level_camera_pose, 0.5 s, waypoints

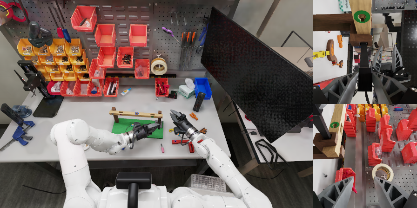R 129 825 591, -62 0 79, 3 -100 2, 31. L 39 882 519, 89 3 45, 3 -100 -1, 20. Camera 1046, 3 78 62, 100 -3 0
R532706398438500579503400502031 L510720380589503545503400499020

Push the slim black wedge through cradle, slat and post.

L510720383589503545503400499017
